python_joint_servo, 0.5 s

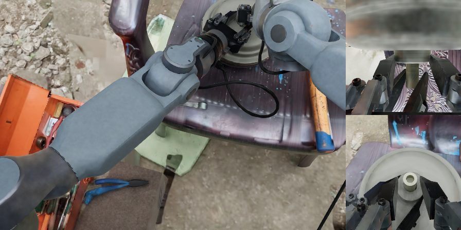R joints 10 65 -62 63 117 -25 37, 733 -100 73, 57 12 -82, 3 -99 -13, 29. L joints 4 -76 56 -53 111 -10 4, 726 -96 50, 66 -54 -51, 63 78 -2, 40. Camera 301 18 859, 24 6 -97, 0 -100 -6
right.servo_j([0.173, 1.135, -1.088, 1.099, 2.043, -0.428, 0.646])
right.gripper.move(0.029)
left.servo_j([0.075, -1.321, 0.975, -0.928, 1.941, -0.168, 0.073])
left.gripper.move(0.040)

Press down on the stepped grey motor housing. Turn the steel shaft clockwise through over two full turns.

right.servo_j([0.248, 1.086, -1.292, 0.844, 1.532, -0.460, -0.382])
right.gripper.move(0.030)
left.gripper.move(0.020)
